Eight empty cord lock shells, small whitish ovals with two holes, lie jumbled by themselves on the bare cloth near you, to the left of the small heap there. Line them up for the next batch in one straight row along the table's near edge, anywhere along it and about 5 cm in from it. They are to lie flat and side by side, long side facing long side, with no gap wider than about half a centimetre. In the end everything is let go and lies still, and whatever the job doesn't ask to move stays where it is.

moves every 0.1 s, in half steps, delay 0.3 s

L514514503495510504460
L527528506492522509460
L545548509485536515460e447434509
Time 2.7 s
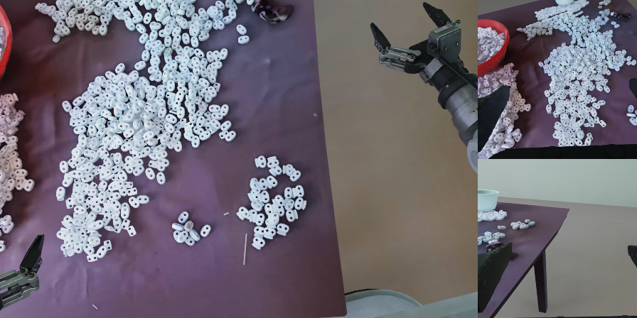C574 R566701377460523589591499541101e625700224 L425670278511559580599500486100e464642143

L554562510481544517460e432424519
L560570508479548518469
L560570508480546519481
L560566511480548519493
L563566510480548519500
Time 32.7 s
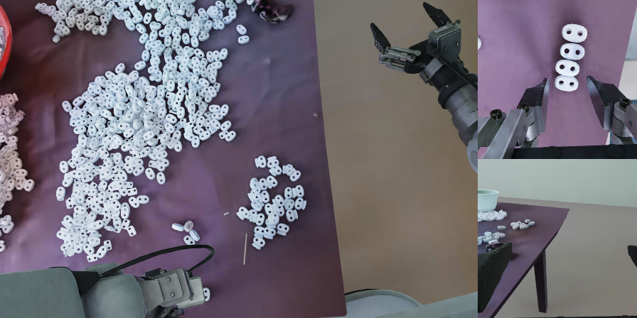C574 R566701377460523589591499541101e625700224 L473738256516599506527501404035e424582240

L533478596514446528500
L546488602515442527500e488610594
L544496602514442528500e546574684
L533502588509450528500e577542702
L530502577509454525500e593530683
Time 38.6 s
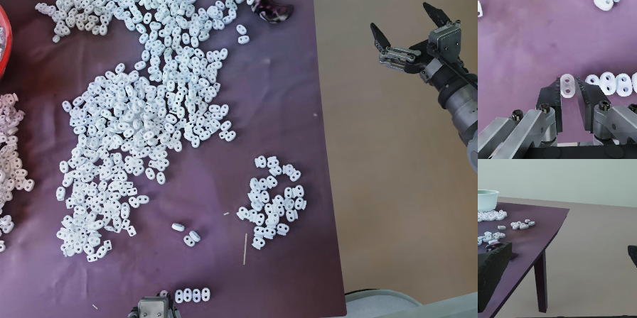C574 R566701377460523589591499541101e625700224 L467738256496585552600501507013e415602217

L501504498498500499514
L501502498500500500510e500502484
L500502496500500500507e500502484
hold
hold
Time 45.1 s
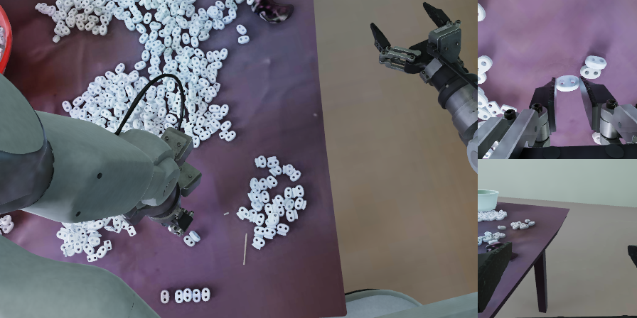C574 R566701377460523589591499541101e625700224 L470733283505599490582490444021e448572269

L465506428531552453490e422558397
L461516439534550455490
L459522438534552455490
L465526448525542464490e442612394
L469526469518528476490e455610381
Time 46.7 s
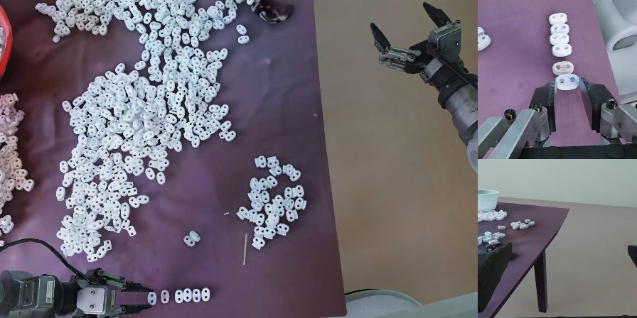C574 R566701377460523589591499541101e625700224 L462737255569573502503500400021e415601219

L508500511
L510500506e501520466
L513500505e501524457
L516500504
L514500503
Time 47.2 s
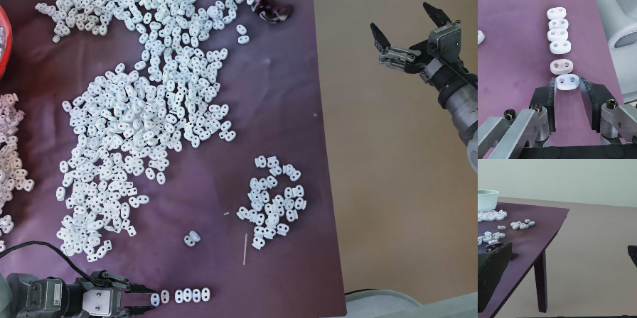C574 R566701377460523589591499541101e625700224 L463739254568573502503500400021e415606211

L510500503
L506502501e502522471
L503502502500500500514e502524467
L503502504500500500514
L501500503500500500511
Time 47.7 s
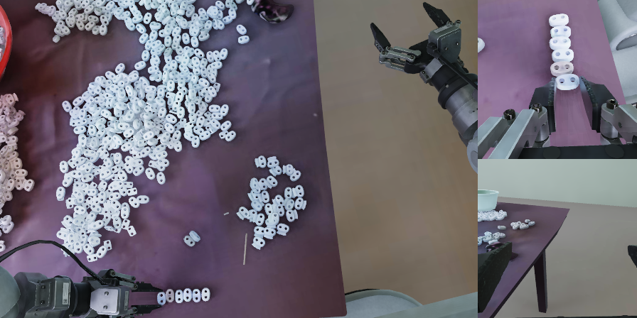C574 R566701377460523589591499541101e625700224 L466739255568573502503500400021e415609206

hold
hold
hold
hold
hold
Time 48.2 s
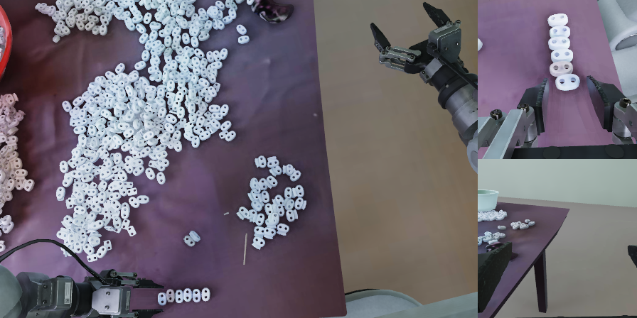C574 R566701377460523589591499541101e625700224 L466740255568573502503499400035e415611203

L496490503
L493482501
L488476498
L490474494
L501476507500500500494e502480501
L514480519500500500494e502500485
L529482539499498502495
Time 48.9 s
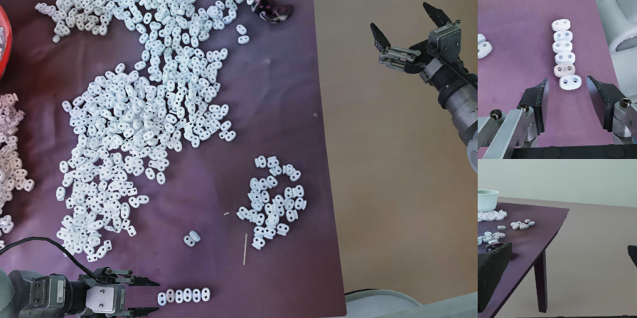C574 R566701377460523589591499541101e625700224 L464736256568573502504500400035e415606207

L534482549500498504500
L538486551499496506500
L537494544495494509500e499534477
L535496540496492511500e498530483
L534496542495490513500
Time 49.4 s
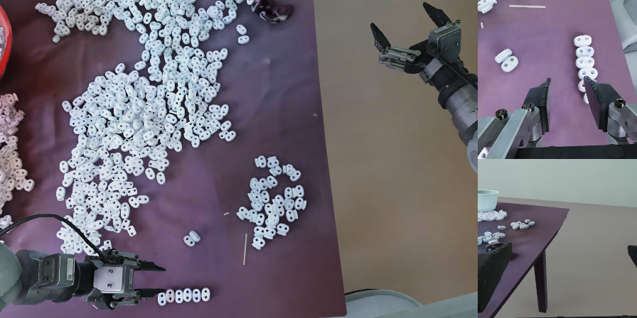C574 R566701377460523589591499541101e625700224 L468732264566575503505499400029e415605207

L530498537493488517500
L528500532492488518500
L527500525490486522500
L525500521488484525500
L524498518487484527500
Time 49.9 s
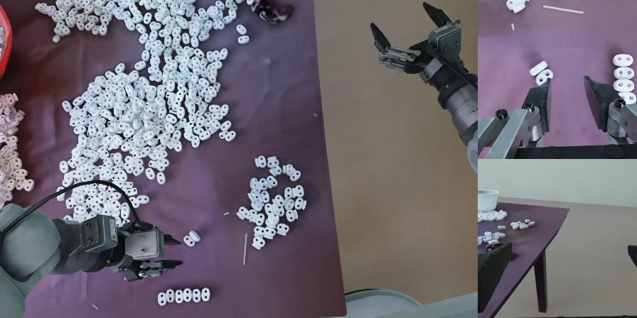C574 R566701377460523589591499541101e625700224 L475731275554584505517495402029e415606209

L522498517486482529500
L520498513487480532500
L520500509485480535500
L518500505484478537500
L517500507483476539500e570438665
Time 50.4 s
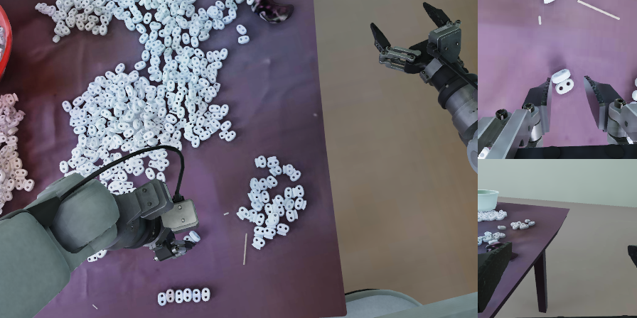C574 R566701377460523589591499541101e625700224 L478731281531595503537491408029e417598226

L514500503481472542500e625402707
L494500503478472552500e671402715
L487500502480476548500e660436668
L487500507486480541500e642462623
L492502507495492520500
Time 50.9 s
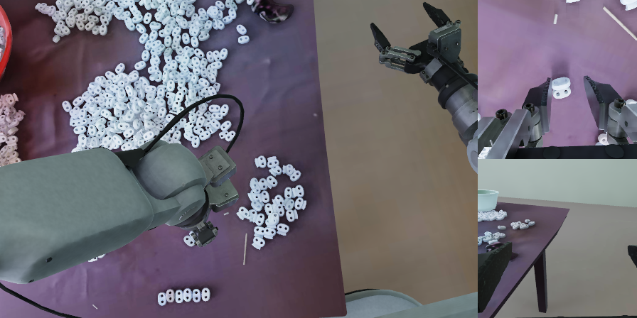C574 R566701377460523589591499541101e625700224 L483731283500600491561493421029e430587258

L494504503499500506500
L495504497
L497502498
hold
hold
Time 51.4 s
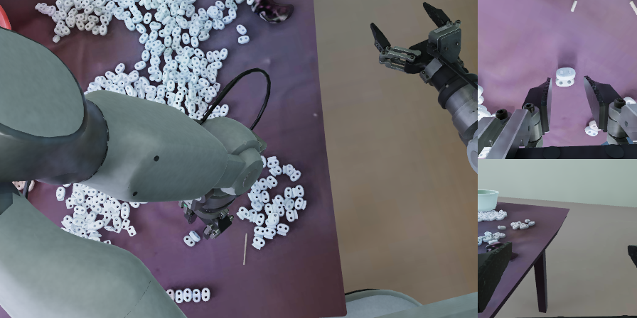C574 R566701377460523589591499541101e625700224 L481731284480596482570501429029e453579280

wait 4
L497518496500502500500
L494534494499504502500
L495536493e542508535
L496528495e554496535
L490516497
L494510499
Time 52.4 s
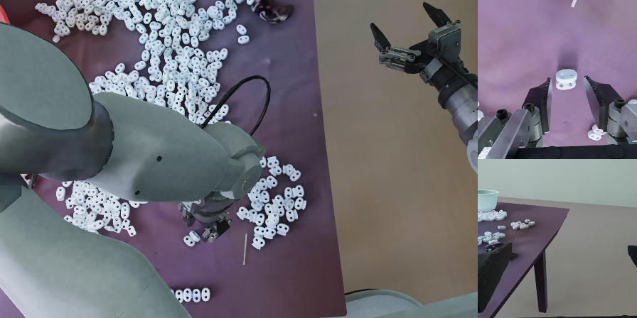C574 R566701377460523589591499541101e625700224 L481735283479596481569501428029e454581282

L500508500e525494512
L499504502e530490512
L496498503500500500479
L498498503501500498479
L500498504503500499485
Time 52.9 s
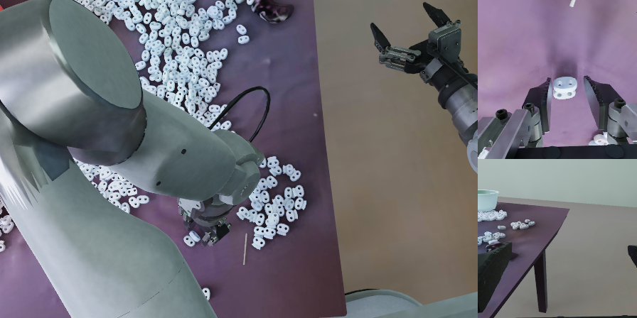C574 R566701377460523589591499541101e625700224 L480739282479596481569501428029e462581288

L500498504502500501488e506496501
L502498501500500500488
L502500501500500500488
hold
hold
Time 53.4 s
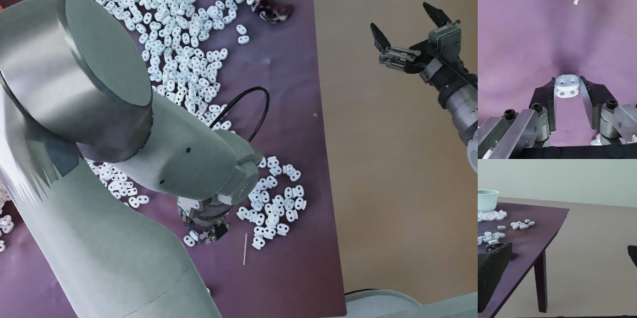C574 R566701377460523589591499541101e625700224 L479739282479596481569501427021e464580288

L501482503
L503464504
L493472487506510485490
L484488471511522467490
L464496434516530451490e388472389
L455496424523536439490e380480362
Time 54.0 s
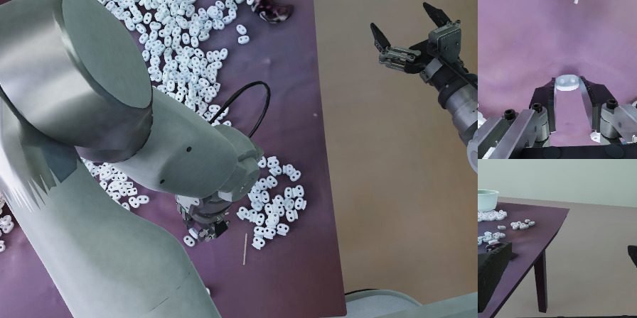C574 R566701377460523589591499541101e625700224 L480735283481597484567501426021e462576284

L443496409521538434490
L439498408522540432490e385532353
L429506414524540433490e391570359
L423516425525536439490
L434518449521528454490
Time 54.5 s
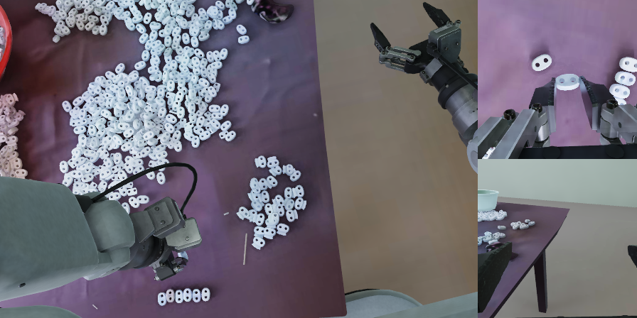C574 R566701377460523589591499541101e625700224 L474733270529596501534491407021e437574257

L445522460513520468490e439622342
L472512489509512484490e462584371
L486506517509498496490
L494496519
L498500503
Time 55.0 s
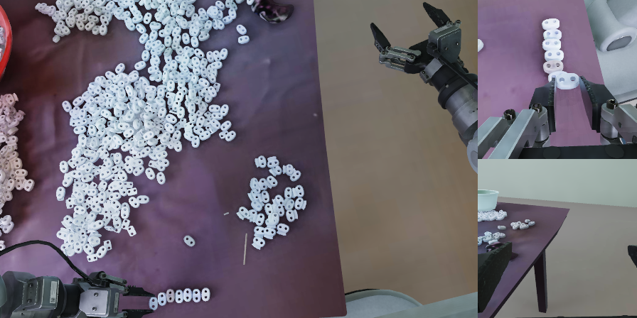C574 R566701377460523589591499541101e625700224 L462736253569573500503497400021e417596226

hold
hold
hold
L498510499499500502507
L498522499501500503500
L498520499e495536451
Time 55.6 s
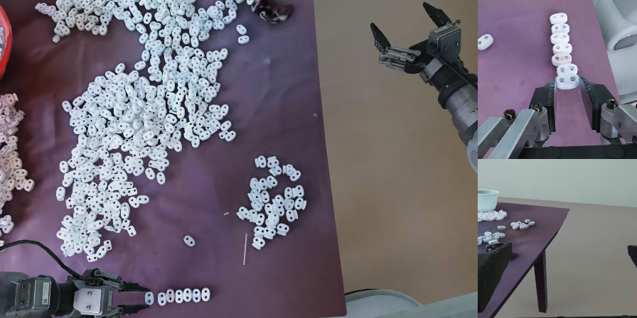C574 R566701377460523589591499541101e625700224 L461736255569572502503500400021e415600219

L499512502e497538441
L505502512
L507498513
L509500505e502520464
L505502503e502528455
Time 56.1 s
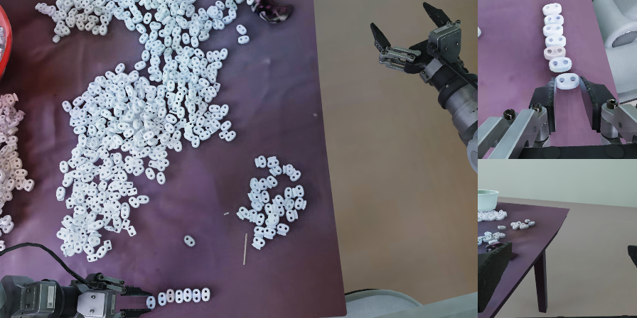C574 R566701377460523589591499541101e625700224 L461740254569573502503500400021e415606212

L505498507503500499514
L500498509502500501514
L500498504500500500511e502512480
Le502512480
L501500507
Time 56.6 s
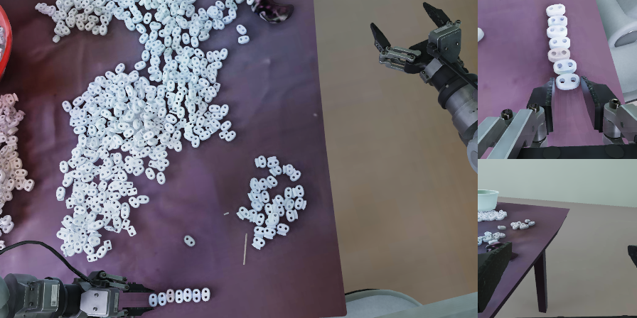C574 R566701377460523589591499541101e625700224 L462740255568573502503500400028e415609206

L498500503
hold
hold
hold
hold
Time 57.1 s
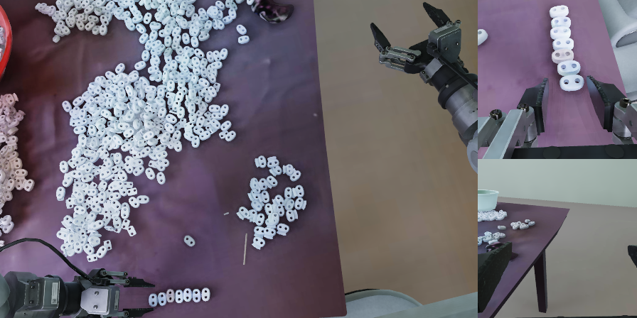C574 R566701377460523589591499541101e625700224 L462740255568573502503501400035e415611204

hold
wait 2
L497492501
L493482501
L491474500
L490470497e504462514
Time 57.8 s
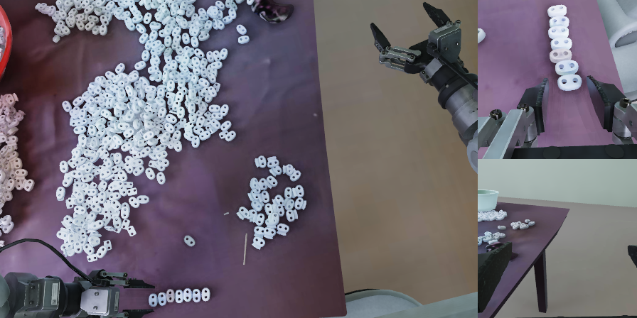C574 R566701377460523589591499541101e625700224 L462740255568573502503500400035e415610204

L506474510499500502494e504480497
L524476527500500500494
L539478545499496502495
L545484555498492503500
L549490552497488505500e500518484
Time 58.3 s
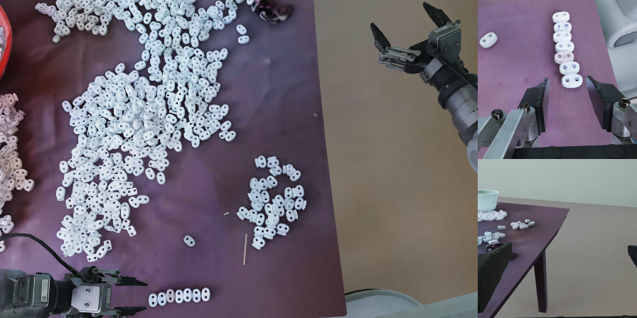C574 R566701377460523589591499541101e625700224 L461734257567574502503500400032e415604207

L546494549497486510500e499516486
L543494542495480513500
L538492542494476515500
L533496528490474517500
L532496525491470520500
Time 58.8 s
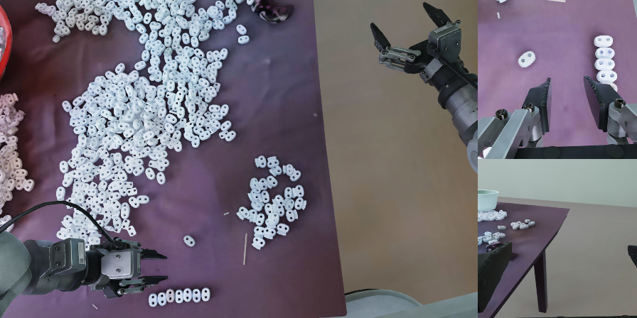C574 R566701377460523589591499541101e625700224 L469732269561579507515497401029e415606205

L528496520489464524500
L527496513487462527500
L526494507485458531500
L526492507485452531500
L525494500489462524500
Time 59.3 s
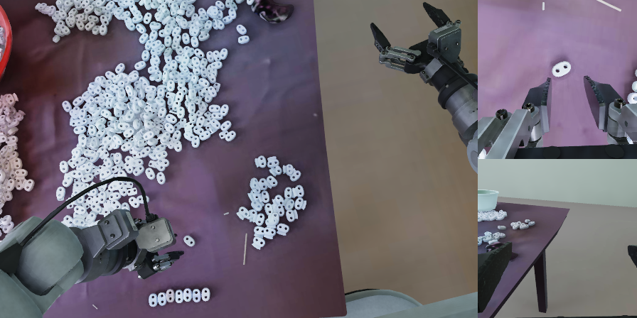C574 R566701377460523589591499541101e625700224 L473733278539591515546495411029e416602208

L523496497492474518500e500468590
L513500493494488510500e503462573
L508502493
L505504496
L504502497
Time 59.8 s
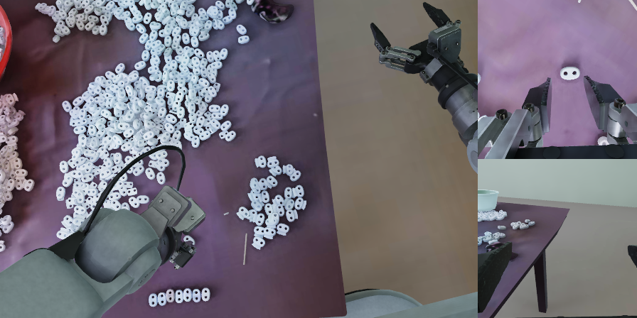C574 R566701377460523589591499541101e625700224 L476732280511598514575501433029e415604215

hold
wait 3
L504518500
L505536503
L501536503
L499530502e512476569
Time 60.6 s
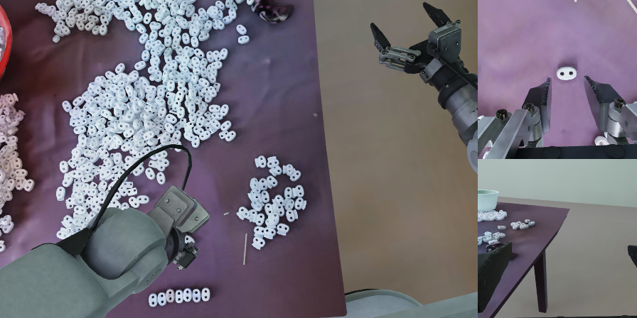C574 R566701377460523589591499541101e625700224 L477732279511598514574501433029e415602220

L499520502e516466566
L492514498
L495506502
L497504501e513476535
L498500503500498500479e517468539
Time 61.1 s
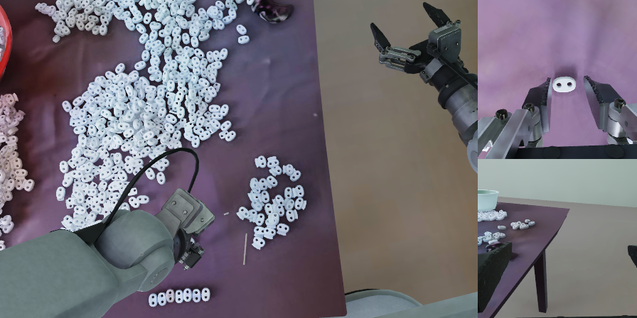C574 R566701377460523589591499541101e625700224 L478739280511598513574501433029e417598233

L491500500499500502479
L494500503502500501486
L496500503502500501488e505492507
L497500501500500500488e507490513
L497500501500500500488
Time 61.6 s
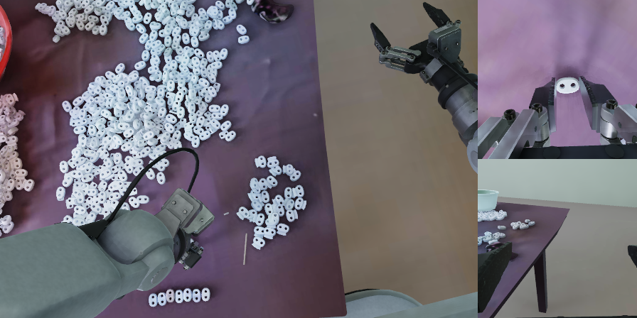C574 R566701377460523589591499541101e625700224 L478740280511599513575500433021e419595239

hold
hold
hold
L498482499
L497464498
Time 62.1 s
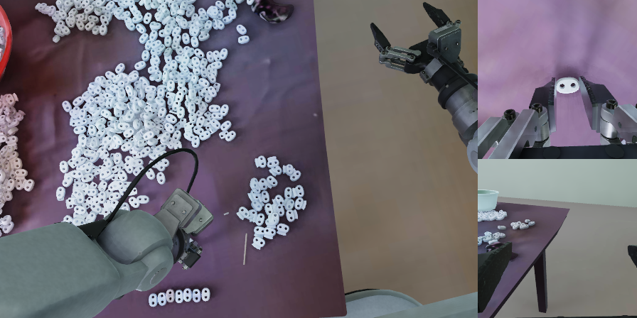C574 R566701377460523589591499541101e625700224 L477740280511598513575501433021e420593239

L489468478500516500490e513450485
L476482461500532500490e520442493
L450494433497552501490
L438496419497564501490
L425504412498566503490
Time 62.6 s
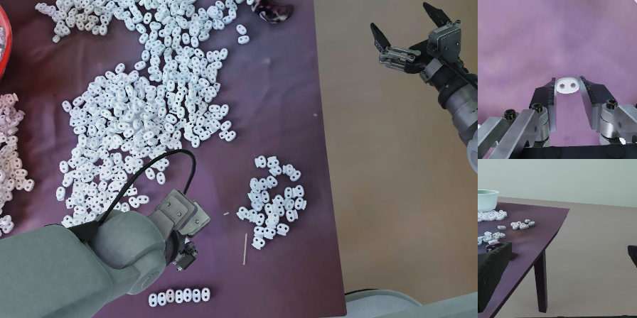C574 R566701377460523589591499541101e625700224 L475735278512598513569501427021e421587237

L426508411498566503490
L441510426496552503490e514480508
L453510444496538503490e505494503
L478506474500518500490
L492504489
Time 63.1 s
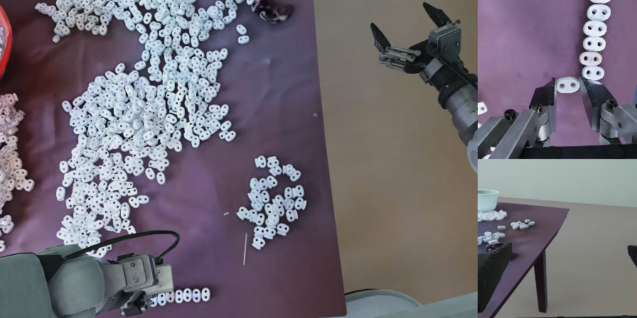C574 R566701377460523589591499541101e625700224 L461735259517598505517502402021e428574238

hold
hold
hold
L501510498498500499507
L501520498
L501520498
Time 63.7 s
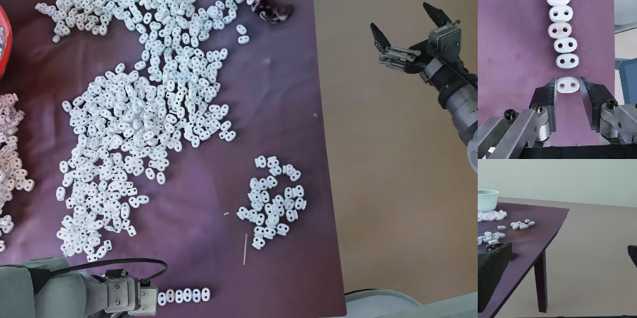C574 R566701377460523589591499541101e625700224 L457736254517599502505501400021e428574238

L501514498
L506506501
L511502501
L512502500
L508502498
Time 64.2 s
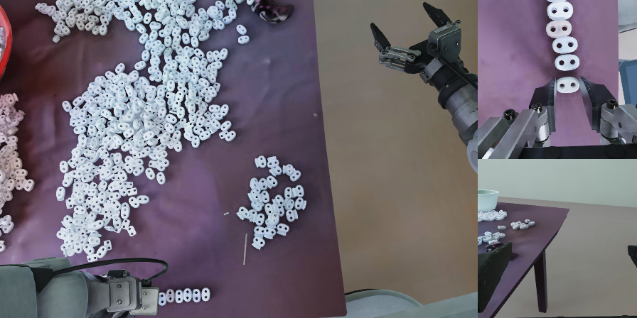C574 R566701377460523589591499541101e625700224 L457739254517599502506501400021e426577239

L505502498500500500514
L505502498500500500514
L506500497500500500511
L504500497
hold
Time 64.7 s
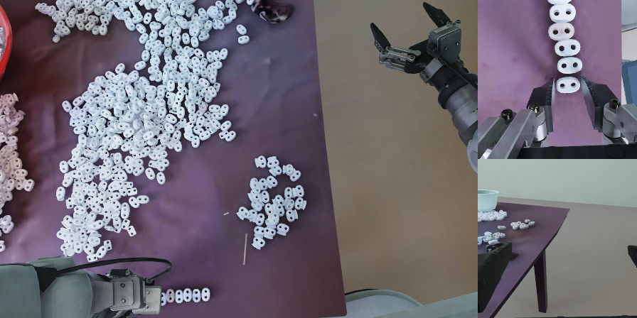C574 R566701377460523589591499541101e625700224 L458740255517599502505501400028e426578239

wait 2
L498486499
L498470499
L508456502500500500505
L517450503500500500505
L530432503
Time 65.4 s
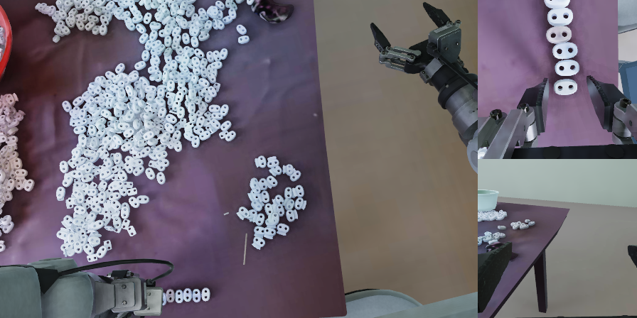C574 R566701377460523589591499541101e625700224 L458738254517599502506501400035e427576239

L537416503
L533426502
L524444502e537450466
L513470501e516476475
L505488503
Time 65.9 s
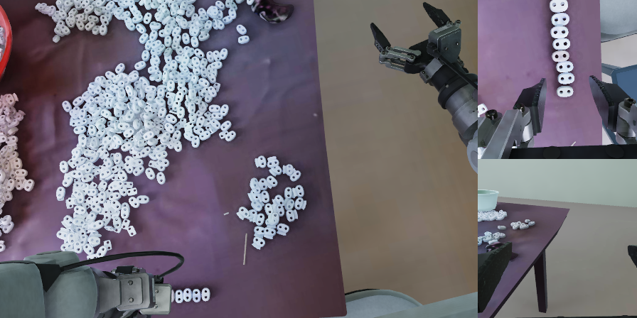C574 R566701377460523589591499541101e625700224 L464723255517599502506501400039e436562236

hold
hold
hold
hold
hold
